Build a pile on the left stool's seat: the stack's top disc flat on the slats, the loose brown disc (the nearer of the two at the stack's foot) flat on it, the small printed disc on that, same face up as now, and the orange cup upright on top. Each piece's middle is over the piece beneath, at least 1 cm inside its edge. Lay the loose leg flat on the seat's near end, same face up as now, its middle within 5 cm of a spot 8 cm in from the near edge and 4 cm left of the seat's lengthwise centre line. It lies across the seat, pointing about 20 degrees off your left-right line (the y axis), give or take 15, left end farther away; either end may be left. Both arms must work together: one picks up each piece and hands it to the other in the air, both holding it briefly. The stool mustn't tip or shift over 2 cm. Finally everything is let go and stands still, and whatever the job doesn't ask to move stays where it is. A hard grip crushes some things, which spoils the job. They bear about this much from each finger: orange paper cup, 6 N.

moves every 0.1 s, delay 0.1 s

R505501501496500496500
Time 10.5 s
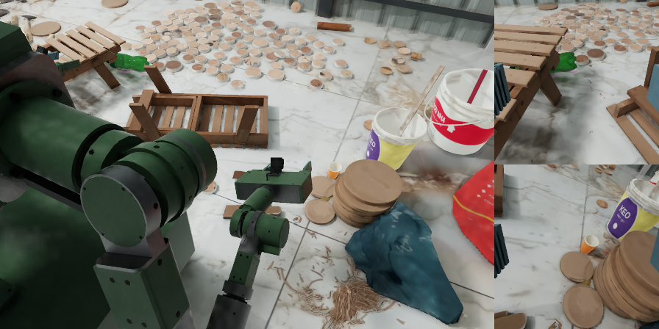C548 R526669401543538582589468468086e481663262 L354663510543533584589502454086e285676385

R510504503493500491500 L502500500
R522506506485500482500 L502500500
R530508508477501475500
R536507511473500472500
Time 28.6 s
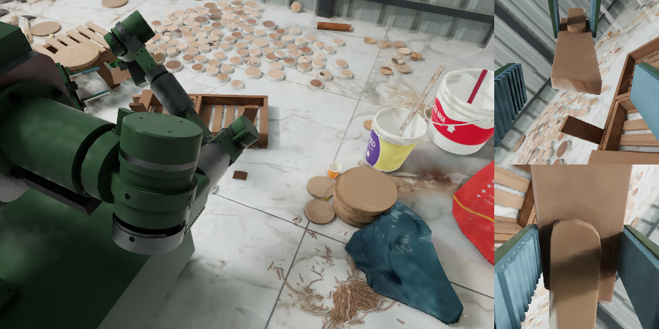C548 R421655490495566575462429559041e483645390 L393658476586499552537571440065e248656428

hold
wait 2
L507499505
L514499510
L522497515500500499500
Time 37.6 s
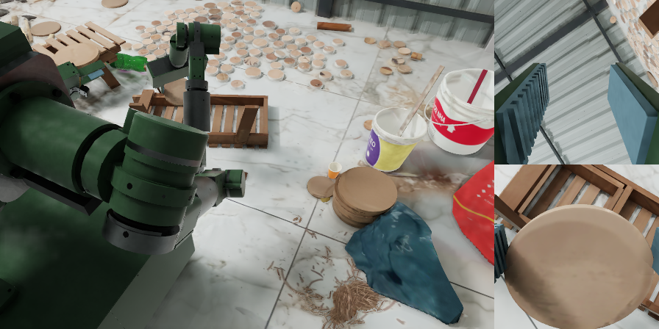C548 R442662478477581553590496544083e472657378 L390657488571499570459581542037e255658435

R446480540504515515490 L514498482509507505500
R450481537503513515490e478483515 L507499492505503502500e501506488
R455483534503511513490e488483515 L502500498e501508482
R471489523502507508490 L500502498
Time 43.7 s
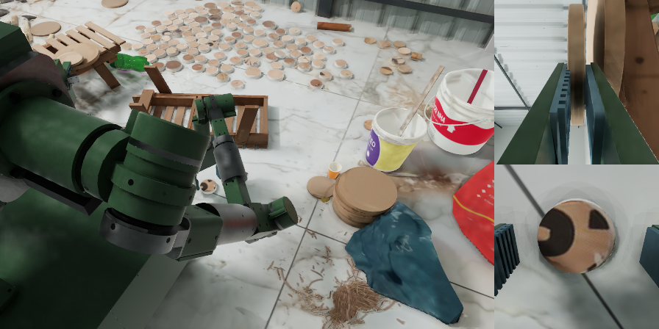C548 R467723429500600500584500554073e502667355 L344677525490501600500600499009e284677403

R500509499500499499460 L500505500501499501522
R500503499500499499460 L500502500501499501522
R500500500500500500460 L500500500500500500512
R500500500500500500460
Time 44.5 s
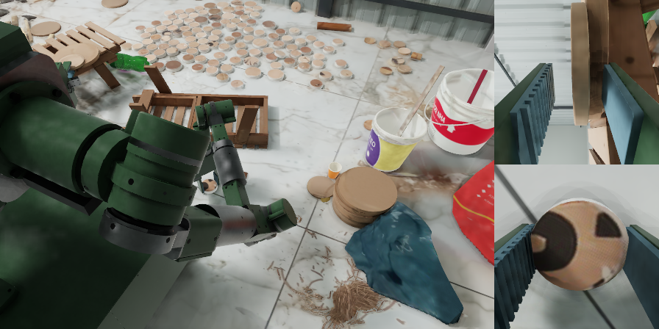C548 R468726429500600500584499555049e502667354 L344679524491500600499600500030e283677403

R499471502 L508498480500512498540
R497459504501500501490 L515496476500516496540
R490450516505500502490 L533491482501519491526
R481447525508500503490 L549487490501520486507
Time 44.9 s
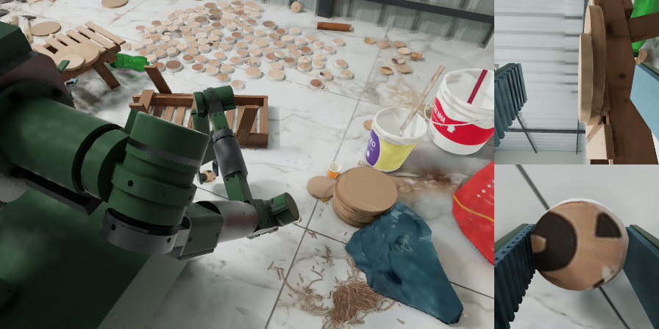C548 R467713430500600501584499555049e502665358 L350678517511499599505600500068e272674402

R473454534512499505490 L557482489499523483500
R468460542514499506490 L562480484498525481500
R465463544514500505490 L561480477496526480500
R464464545515499505490 L559480472494527481500
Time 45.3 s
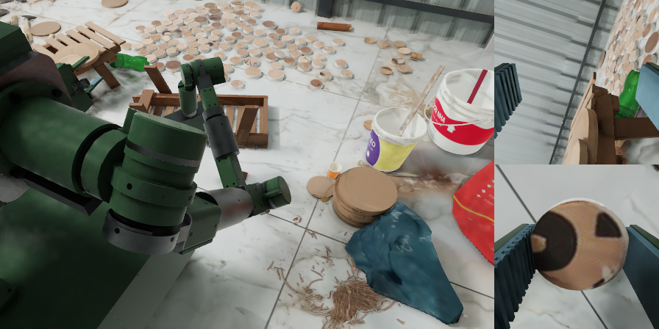C548 R455694445493598519583496555049e498661367 L375670510544494590532594491072e267671412

R464464544515499506490 L556480465492527482500
R464463544514500506490e476493518 L553479461491528482500
R464463545514499506490e475492518 L544481460490526484500
R464464544515499506490 L536483462490523488500
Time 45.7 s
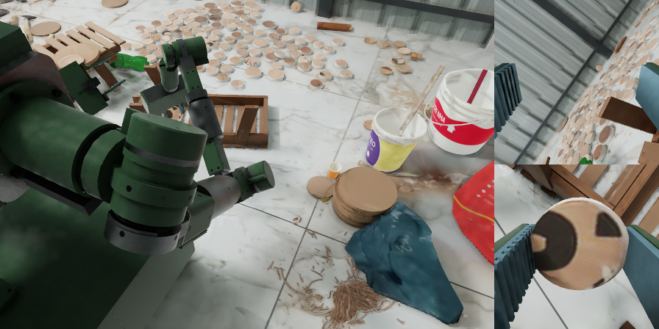C548 R440678464484590540584491554049e489657376 L398662495573488567548579462072e264667425

R465464544515500505490 L523489473493516492500
R464464544515499505490 L513492484497509495500
R468467539513499505490 L506496493499504498500
R472471534511500504490 L501498499
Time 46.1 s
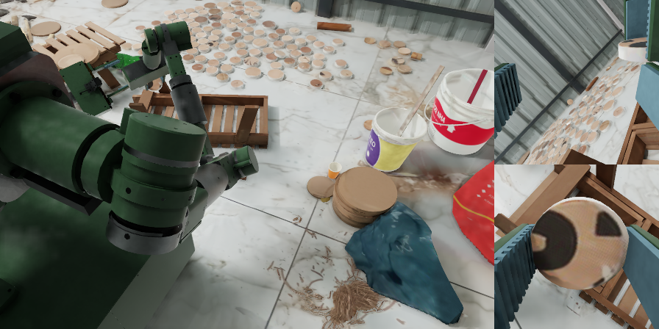C548 R425664483477578558584486552049e481653382 L408658484584484552547569445072e264663435

R481480524508500503490
R488489513504499502490
R494495506
R498498502
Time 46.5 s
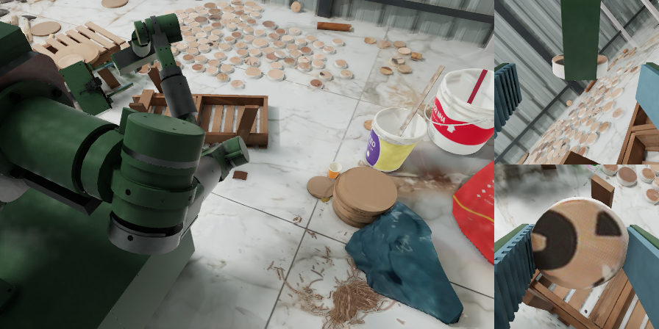C548 R418656491474571565585484551049e476650386 L408657484584484551547569444072e264663436

hold
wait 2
L507499504
L515498509
L522495514499500500500
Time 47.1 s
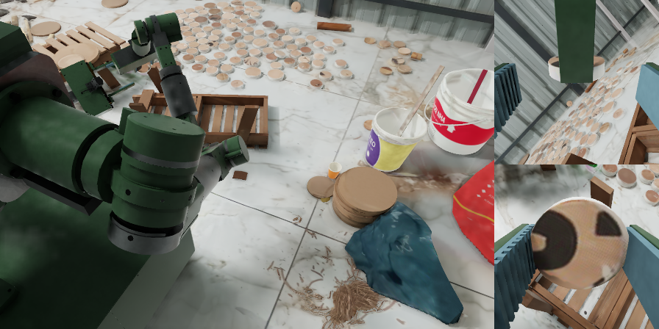C548 R418656492474571565585484551049e476650386 L410657485585484551546569445072e266663437

L526494516
L523494514
L517495510
L510497506500500500460
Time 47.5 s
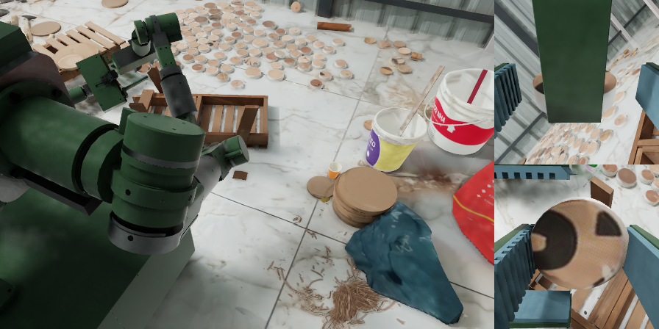C548 R418656492474571565585484551049e476650386 L419656491585485551546569444072e274666439

L503499502500500500460
L501500500500500500460
L501499500500500500460
L500500500500500500460
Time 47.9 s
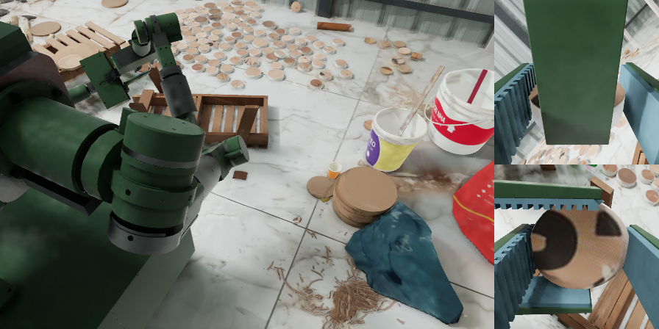C548 R418656492474571565585484551049e476650386 L420655492585485551546569444049e277667439

L500500500500500500460
hold
hold
R501500500500500500524
R501499499500500500524
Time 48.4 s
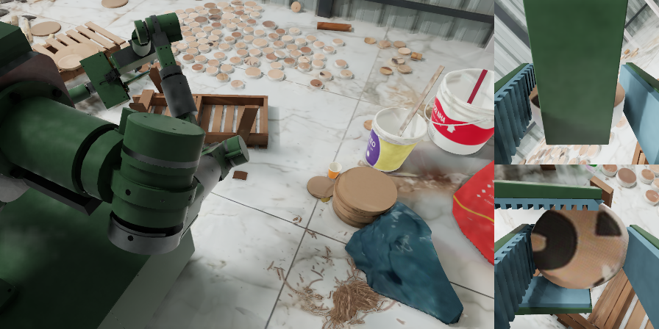C548 R418656492474571565585484551052e476650386 L421655492585485551546569444049e277667439

R502494495500500500518
R504490491
R511484483500501500486 L495500505498498499490
R518481476499501500486 L491501510497497498490
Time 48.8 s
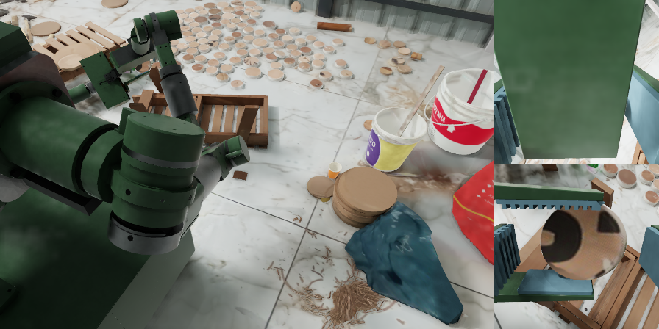C548 R419653489474571565584484551068e477650386 L420655492584485552546569444049e277667439

R532494479497501500494 L479503520493492497490
R544508482495502499500 L468503529490488496490
R556516482493503499500 L457504534487485493490
R561519482492503499500 L450504538486483491490
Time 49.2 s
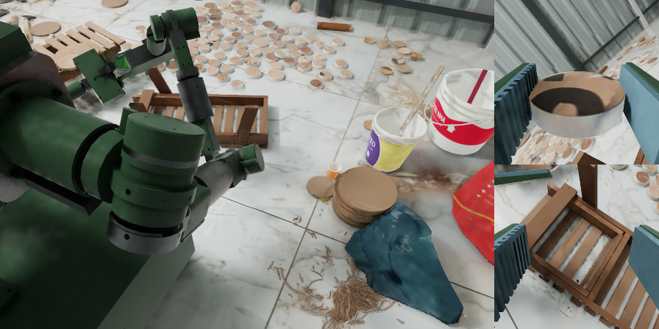C548 R434652480475575562586487550060e486652382 L410656502576487564558559444049e274668433

R562520482492503499500 L447505535486483490490
R563520481492503499500 L444505534487482490490
R562520482492503499500 L443505529488483489490
R563521481492503499500 L440505526489482488490
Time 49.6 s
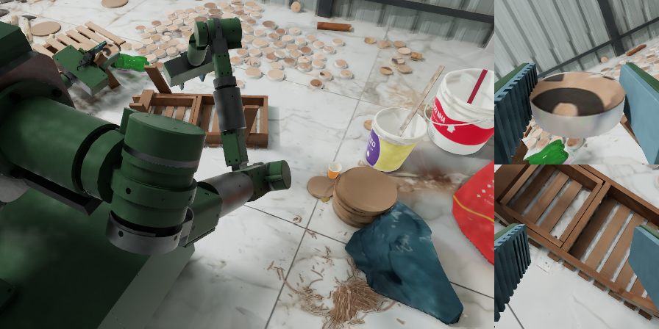C548 R460660473479582554587491548060e500654375 L387657518554492584579538452049e271670423

R563520481492503498500 L439505523490482487490
R562520481492504498500 L440505519491482487490
R563520481492504499500e524500481 L439504516492482487490
R563520481492503499500e523499482 L441504513493483486490
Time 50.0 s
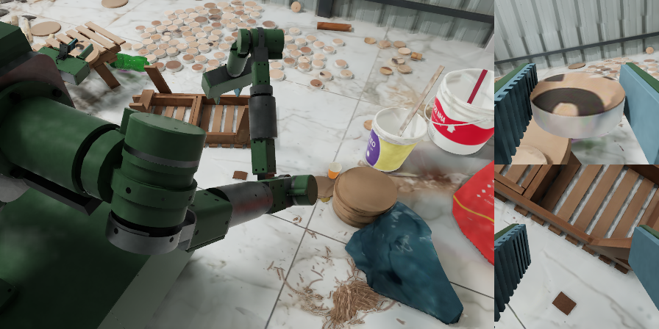C548 R486668465483588545589494545060e513654368 L361659527528497596595516472049e270672413

R562520481492504498500 L456512510496487490490
R563520481493504498500 L471519508497492494490
R563520480493503498500 L485518506498496497490
R562519481492504498500 L495515504
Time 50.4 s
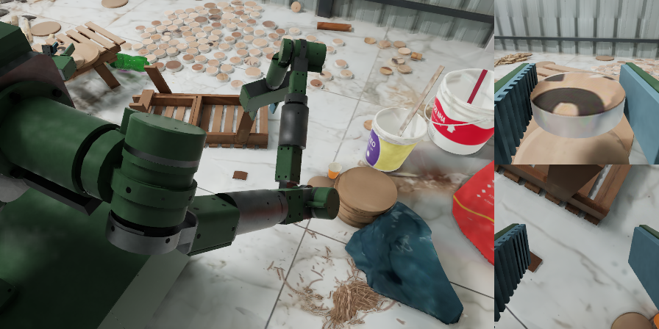C548 R512677457487593535591497541060e523652360 L344663532512500599599501488049e271673407

R562519481492504498500 L499508502
R562519481493504498500
R562518481493504498500
R563518481492504498500
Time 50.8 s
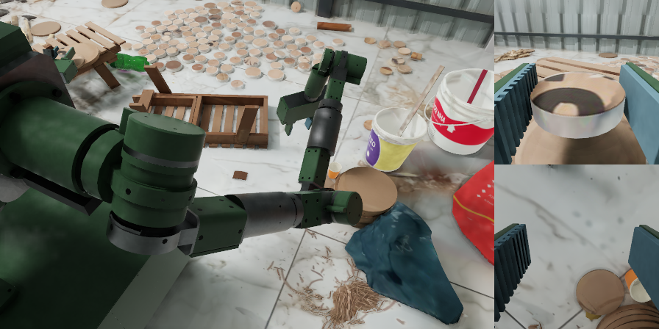C548 R538686449491596525593499537060e532648356 L343667532511501599599500489049e271673407

R560520482493504498500
R557522483494503498500
R540528487495502498500
R523532493497502499500e495503503
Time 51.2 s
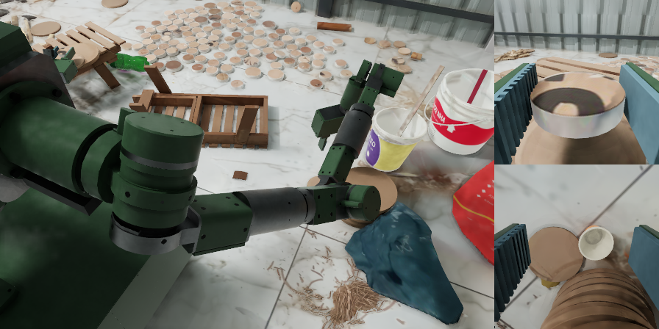C548 R563695442495599516595500532060e538643355 L343667532511501599599500489049e271673407

R510526497e493506503
R502519499
R500510500
hold
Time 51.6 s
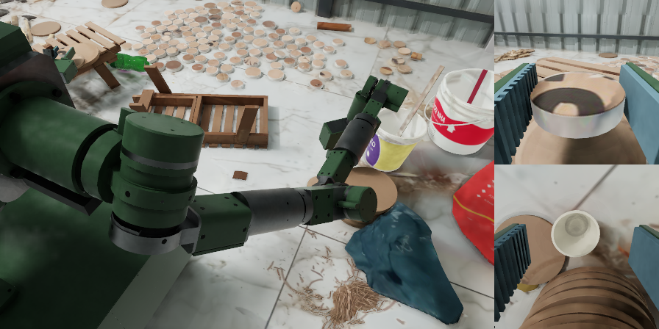C548 R567705441496599514595500531060e537643355 L343667532511501599599500489049e271673407

hold
hold
R500507499 L501505503
R499514498 L501509505
R499525498 L501514505501499500490
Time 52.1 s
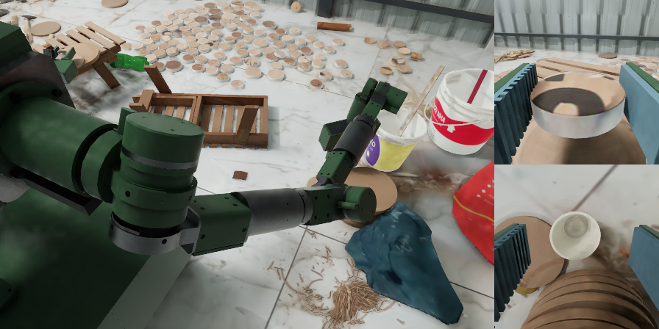C548 R567707441496599514595500531060e536644355 L343668533511500599599500489049e271673407

R499534498 L500517505
R498526498 L500514503
R499515499 L500509501
R500506500 L500504500500500500520
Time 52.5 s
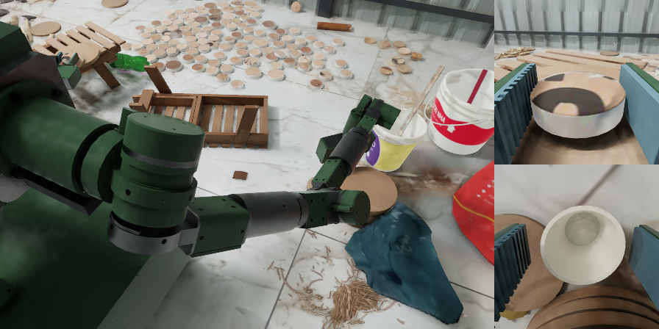C548 R567718439496599513595500531060e534646355 L343674534510500599599500490049e272673407

L500501500500500500520
L500500500500500500514
hold
hold
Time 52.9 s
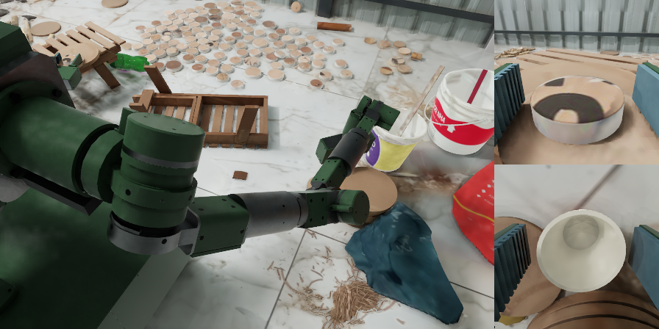C548 R567719440496599514595500531060e534647355 L343675534510500599599500490068e272673407

hold
R500501500500500500495
R500501500500500500495
R500500500500500500495
R500501500500500500495
R500501500500500500495
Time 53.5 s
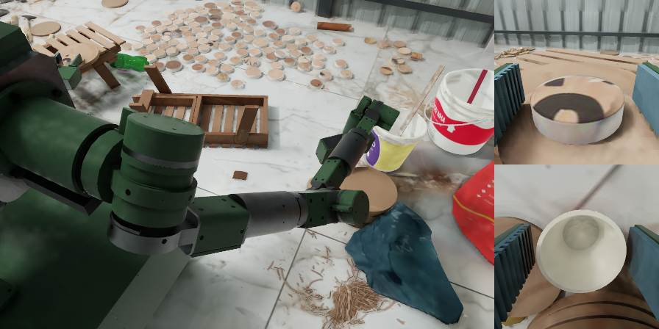C548 R567719440496599514595500531054e534647355 L343675534510500599599500490068e272673407

R500501500500500500495
R500501500500500500495
R500501500500500500495
R500500500500500500495
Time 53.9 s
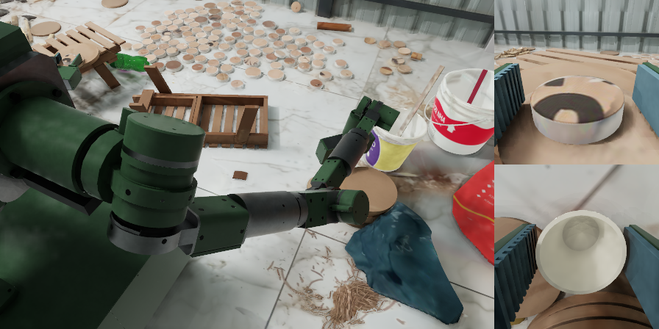C548 R567719440496599514595500531048e534647355 L343675534510500599599500490068e272673407

R500500500500500500495
R500501500500500500495
R500500500500500500495
hold
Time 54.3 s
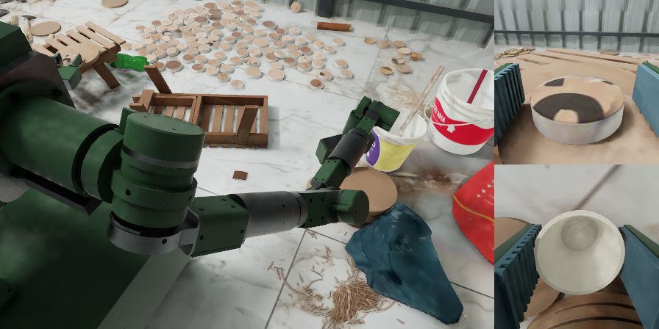C548 R567719440496599514595500531042e534647355 L343675534510500599599500490068e272673407

hold
R500493500 L500493499
R500485500 L501486497
R498470500 L511480492500504502490
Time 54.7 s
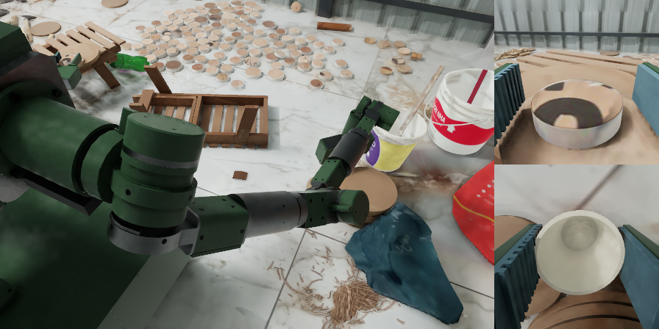C548 R566718440495599513595500531042e534646355 L343673534510499599599501490068e272673407

R496456501 L520477488501507505490
R481449506502499501500 L538483481502514509500
R468447509504498501500 L553491477503519512500
R456455511505497502500 L558493471505521513500
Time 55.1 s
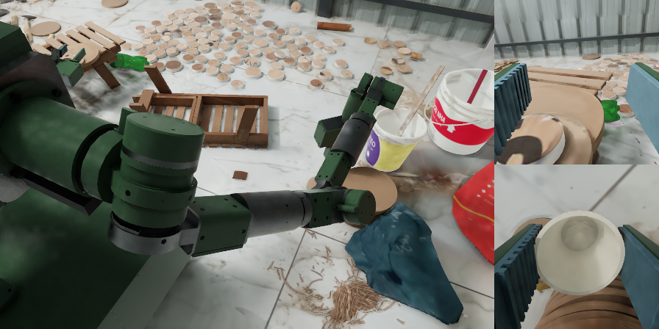C548 R561699441495599515595500532042e536645355 L356665528525499597596512475059e269672409

R447463513505497503500 L558491466507522512500
R443466514505497503500 L556491461508522512500
R443466515505497503500 L554491458508521512500
R442469516505496503500e477508518 L551492455509521511500
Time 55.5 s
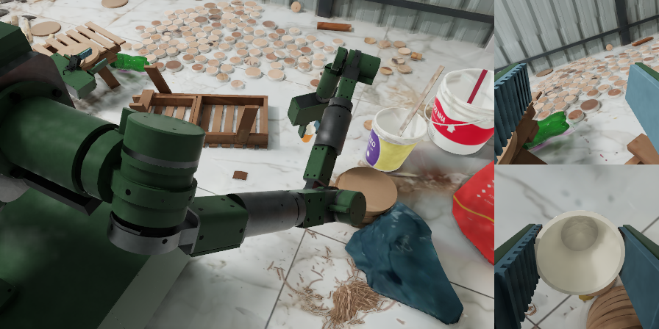C548 R539683447491597522594501535042e532647357 L380662513555498583579532448059e265669416

R441472517506496503500e474508520 L548491452510521510500
R439476519506497503500 L541492453510519509500
R438478520506497503500 L535492455510518507500
R437482522506496503500 L523495468507512504500
